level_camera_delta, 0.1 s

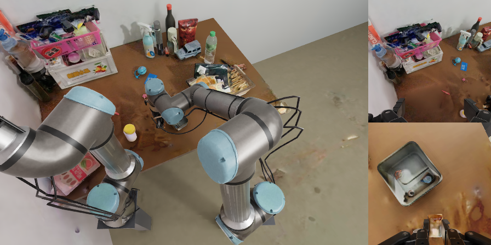R -119 991 551, 0 100 0, -3 0 -100, 21. L -532 338 515, 0 88 47, 100 0 0, 87. Camera 1055, 0 87 49, 100 0 0

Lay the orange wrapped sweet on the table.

R500519500500500500479 L508518503494518507500
